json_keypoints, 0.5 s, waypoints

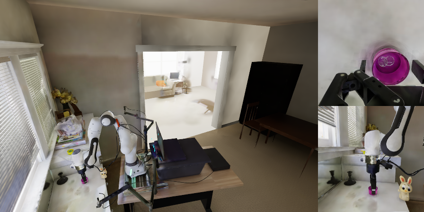R 452 55 -187, -1 -1 -100, -44 90 0, 79. Camera -70 1235 1011, -16 -91 -37, -98 18 0
{"arm": {"points": [453.7, 56.2, -67.2, 473.9, 10.5, -187.1, 430.2, 99.4, -187.3]}}

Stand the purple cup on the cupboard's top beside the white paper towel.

{"arm": {"points": [454.3, 55.2, -66.8, 461.9, 34.2, -186.9, 441.8, 75.0, -186.7]}}
